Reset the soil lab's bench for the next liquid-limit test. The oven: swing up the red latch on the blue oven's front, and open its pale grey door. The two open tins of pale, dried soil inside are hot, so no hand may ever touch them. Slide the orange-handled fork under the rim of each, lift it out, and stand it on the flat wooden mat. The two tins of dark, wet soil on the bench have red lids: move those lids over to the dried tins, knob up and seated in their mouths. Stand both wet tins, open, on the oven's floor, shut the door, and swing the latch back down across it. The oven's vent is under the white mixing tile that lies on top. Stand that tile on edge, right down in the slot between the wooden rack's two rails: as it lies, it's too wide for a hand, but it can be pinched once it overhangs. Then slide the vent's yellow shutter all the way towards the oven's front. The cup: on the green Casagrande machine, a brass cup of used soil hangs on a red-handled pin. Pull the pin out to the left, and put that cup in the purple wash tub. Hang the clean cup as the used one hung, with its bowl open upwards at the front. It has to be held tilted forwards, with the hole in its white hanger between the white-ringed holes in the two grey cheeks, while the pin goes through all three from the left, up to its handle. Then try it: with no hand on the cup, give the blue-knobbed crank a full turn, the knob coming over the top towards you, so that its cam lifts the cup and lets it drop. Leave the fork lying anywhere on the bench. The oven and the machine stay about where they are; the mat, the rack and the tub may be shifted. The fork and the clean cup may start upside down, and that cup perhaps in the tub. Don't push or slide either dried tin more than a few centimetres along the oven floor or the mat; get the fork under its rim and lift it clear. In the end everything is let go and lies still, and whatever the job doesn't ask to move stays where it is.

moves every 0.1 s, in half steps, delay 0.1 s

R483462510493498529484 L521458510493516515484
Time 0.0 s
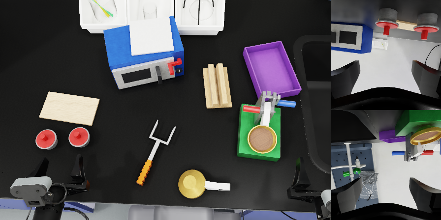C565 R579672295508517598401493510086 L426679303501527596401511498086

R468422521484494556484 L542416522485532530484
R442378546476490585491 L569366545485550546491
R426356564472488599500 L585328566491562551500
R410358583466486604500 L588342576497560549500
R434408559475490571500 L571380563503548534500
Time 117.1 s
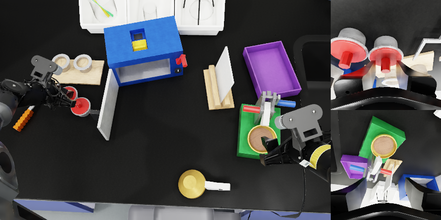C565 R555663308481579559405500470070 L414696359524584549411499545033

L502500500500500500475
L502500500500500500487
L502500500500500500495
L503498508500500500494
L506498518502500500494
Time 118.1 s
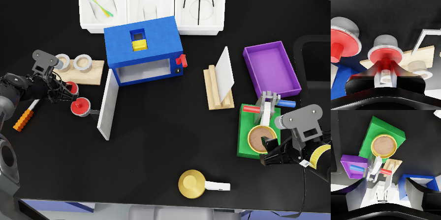C565 R555663308481579559405500470070 L415696365524583550410499544014

L505432508
L489416535502494502490
L476410565504488504490
L460424603506480501490
L450446624502474502490
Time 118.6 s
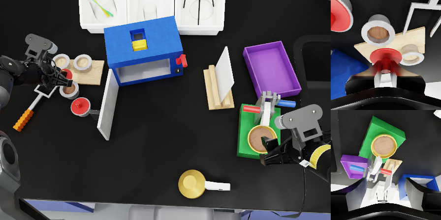C565 R555663308481579559405500470070 L413686372522583551409500541014

L456464605502476500490
L468470578502482502490
L482470540504490504490
L492468521506496503490
L497464512508498503490
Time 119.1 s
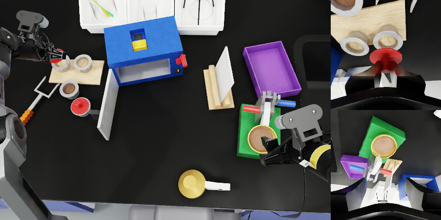C565 R555663308481579559405500470070 L406685388517585550404502529014

L497464510509498505490
L497462510509498505490
L497462510511498505490
L499468508509500505490
L499474506506500503490
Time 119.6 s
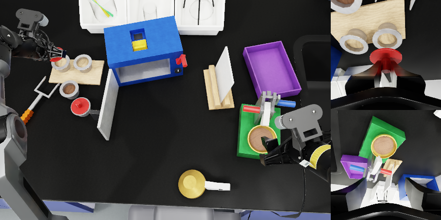C565 R555663308481579559405500470070 L406684389516585550404501529014

L496480504506498503490
L496486502
L498494502
hold
L500506500
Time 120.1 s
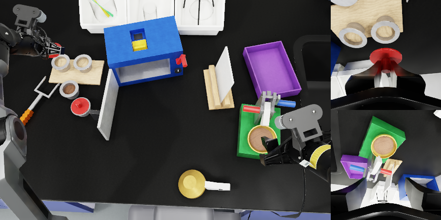C565 R555663308481579559405500470070 L406680390515583553404499528014

L500506500
L500506498
L500506498
L500504498
hold
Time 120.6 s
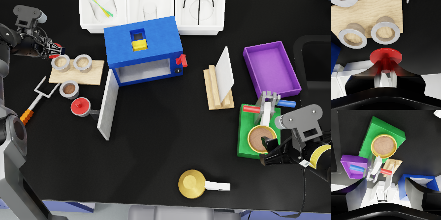C565 R555663308481579559405500470070 L406681390514583553404499528014

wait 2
L498508500
L498514500
L498532498
L498546498
L498550500
L498548502
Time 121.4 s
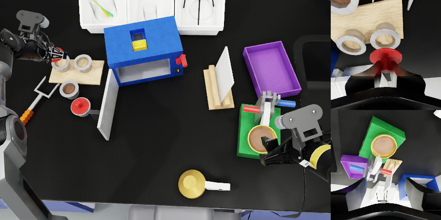C565 R555663308481579559405500470070 L405686389514584553404498528014

L498542502
L498538502
L498532502
L496528502
L498524500
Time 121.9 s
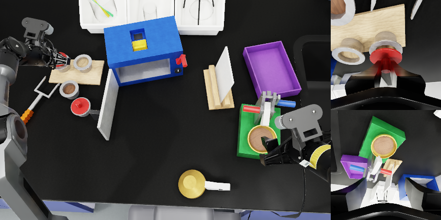C565 R555663308481579559405500470070 L406692389514583554404498528014

L498520500
L498516500
L498512500
L498510498
L498510498
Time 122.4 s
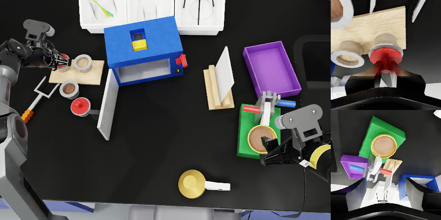C565 R555663308481579559405500470070 L406693389514583554404498528014

L498510498
L496508500
L496506498
L496502498
hold
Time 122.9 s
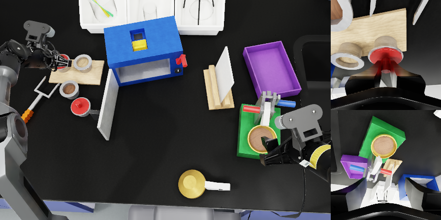C565 R555663308481579559405500470070 L405695389514583553404499528014

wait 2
L500502500498500500519
L500500500498500500519
L500486500500500498514
L500470500
L509448489500504500500
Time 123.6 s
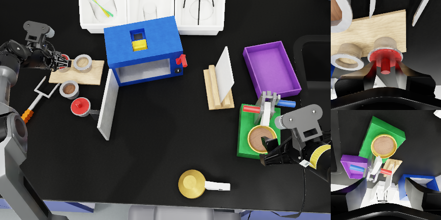C565 R555663308481579559405500470070 L405695389515584553404499528031

L516430476500506500500
L539450430498516502500
L563478387496528504500
L580506357492536505500
L590518352494540503500
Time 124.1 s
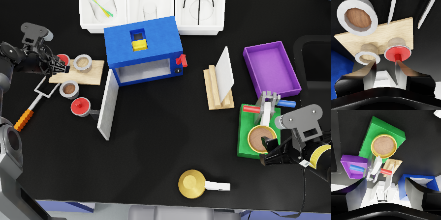C565 R555663308481579559405500470070 L410687376519585549407500537031

L581516369496536502500
L573516384496532502500
L556514418496524502500
L542516441496518500500
L529514469496510498500
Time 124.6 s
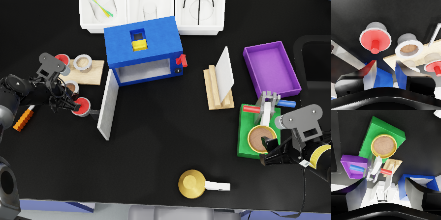C565 R555663308481579559405500470070 L423687352526586544417497555031

L520516484496506496500
L515516492496502496500
L514516495494502497500
L514516495494502497500
L514516495494502497500
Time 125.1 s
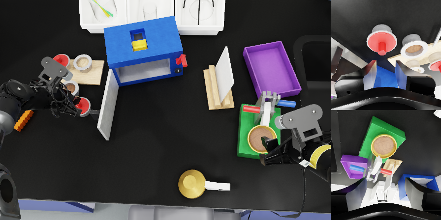C565 R555663308481579559405500470070 L424687350527586544418496557031

L512516495494502497500
L509516493494502497500
L506512495496502496500
L504508496
L504504496
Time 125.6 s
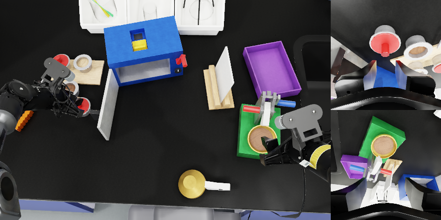C565 R555663308481579559405500470070 L426689350528586542418498558031

hold
hold
hold
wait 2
L498506500
L498512500
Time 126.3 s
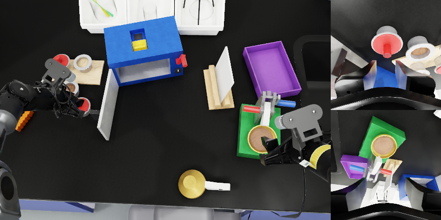C565 R555663308481579559405500470070 L426689349529586542419499558031

L498528500
L496540504
L495538507
L493530507
L495514507
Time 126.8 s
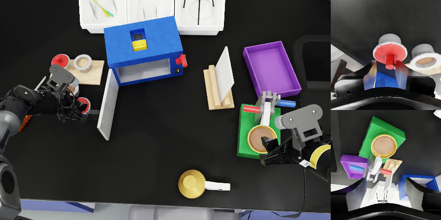C565 R555663308481579559405500470070 L427695348530586540419501559031

L495506507
L494502505
L494500505
L494500503
L494500503
L494500503
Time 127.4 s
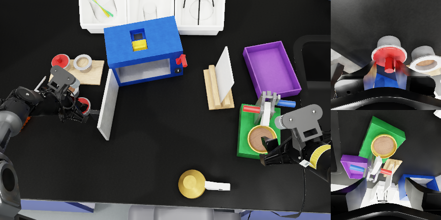C565 R555663308481579559405500470070 L427696349530586541419500559031

L496500502
hold
hold
L498500500498500502477
L498500500498500502477
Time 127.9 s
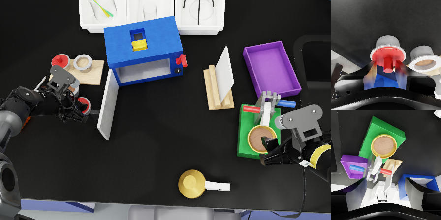C565 R555663308481579559405500470070 L426696349529586542419499559026

L498500500500500502487
L500500500500500500495
L498470502500500500495
L498440502500500500495
L497422534502494500490
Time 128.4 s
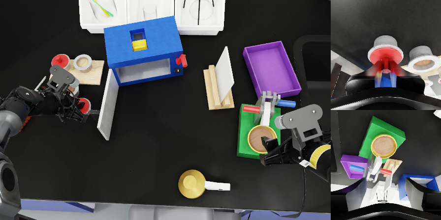C565 R555663308481579559405500470070 L426695349529586541419499558013

L498414564504488500490
L496428617506478499504
L497448653504472500500
L498462657502472498490
L499466647500472498490
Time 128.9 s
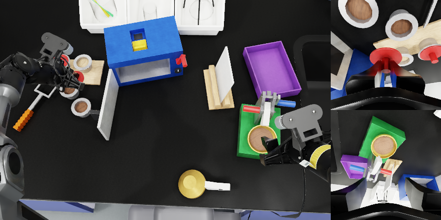C565 R555663308481579559405500470070 L424684369523586545412498548013

L501466606502480498490
L503464574504486500504
L504464538506494501500
L504462520508498501490
L505460510510498501490
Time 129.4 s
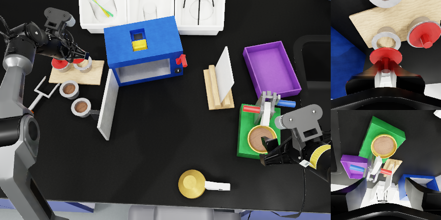C565 R555663308481579559405500470070 L423685387519588544407502537013

L505458508510500503490
L505458508510500503490
L505458510512500503504
L505462508510500501500
L503468506508500501490
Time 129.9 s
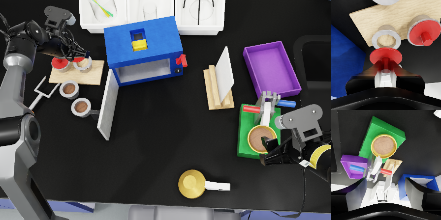C565 R555663308481579559405500470070 L424683387518588544407501537013

L500478504506500501490
L500490502
hold
L498502502502500500504
hold
